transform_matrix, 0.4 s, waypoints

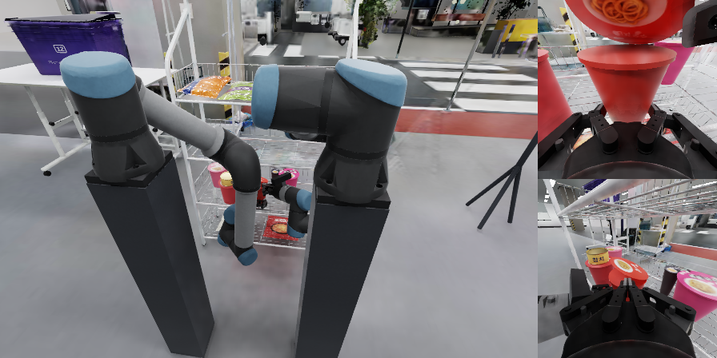R 503 13 -390, 67 68 -30, 71 -70 0, 1. L 543 63 -508, 90 -18 -40, -20 -98 0, 77. Camera -466 -144 323, 82 12 -57, 14 -99 0
right matrix: 0.214 0.711 0.670 0.503 0.215 -0.703 0.678 0.013 0.953 -0.001 -0.303 -0.390; gripper: 0.001
left matrix: 0.394 -0.199 0.897 0.543 -0.082 -0.980 -0.181 0.063 0.915 -0.002 -0.403 -0.508; gripper: 0.077

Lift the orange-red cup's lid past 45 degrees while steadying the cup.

right matrix: -0.022 0.714 0.700 0.514 0.201 -0.682 0.703 0.021 0.979 0.156 -0.128 -0.378; gripper: 0.000
left matrix: 0.395 -0.200 0.897 0.543 -0.083 -0.980 -0.182 0.063 0.915 -0.003 -0.404 -0.508; gripper: 0.037
